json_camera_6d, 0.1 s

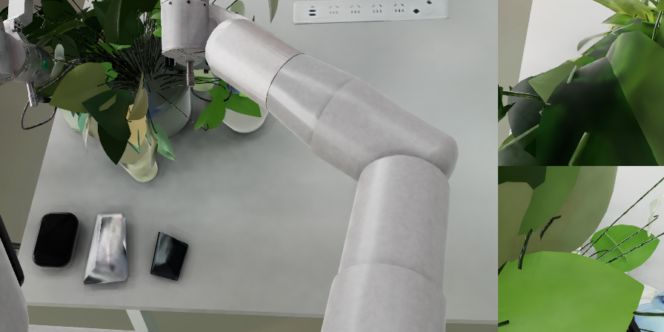R -94 -167 947, -6 3 100, 100 -3 6, 35. L -267 -148 956, 26 -2 97, 94 -22 -26, 35. Camera 857, -13 -46 -88
{"right": {"position": [-0.094, -0.167, 0.947], "rotation": [-0.029, -0.999, 0.028, 0.998, -0.027, 0.062], "gripper": 0.035}, "left": {"position": [-0.267, -0.148, 0.956], "rotation": [-0.215, -0.976, 0.037, 0.942, -0.217, -0.258], "gripper": 0.035}}

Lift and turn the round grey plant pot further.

{"right": {"position": [-0.100, -0.169, 0.932], "rotation": [0.014, -1.000, 0.020, 0.999, 0.015, 0.050], "gripper": 0.036}, "left": {"position": [-0.263, -0.155, 0.945], "rotation": [-0.162, -0.986, 0.036, 0.944, -0.165, -0.286], "gripper": 0.036}}
